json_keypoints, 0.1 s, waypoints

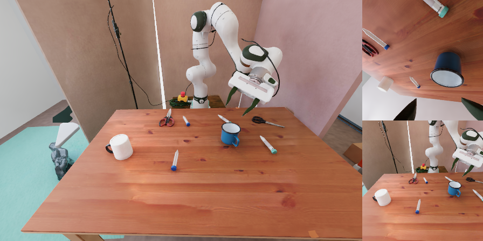R 545 76 162, 49 -63 -60, 58 75 -32, 84. Camera 1112 -184 490, -83 1 -55, 3 100 -4
{"arm": {"points": [486.9, 151.9, 234.1, 515.1, 37.1, 178.5, 575.3, 114.5, 145.4]}}

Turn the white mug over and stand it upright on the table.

{"arm": {"points": [493.2, 128.7, 262.1, 523.7, 8.2, 221.4, 564.8, 83.4, 162.5]}}
